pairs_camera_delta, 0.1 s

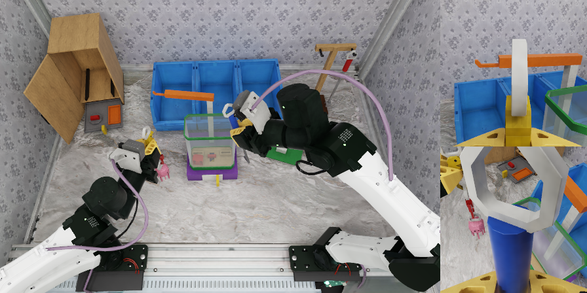R 38 -39 695, -75 -11 66, 47 -79 39, 16. L -176 -10 763, 30 -85 43, 95 25 -17, 12. Camera 943, 0 -49 -87

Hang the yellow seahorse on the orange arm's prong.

R: position x=+30 y=+10 z=+26 rotation rx=+1.4 ry=+6.6 rz=+0.8 grip=-16 | L: position x=+0 y=-17 z=+16 rotation rx=+1.0 ry=+0.6 rz=-0.3 grip=-6
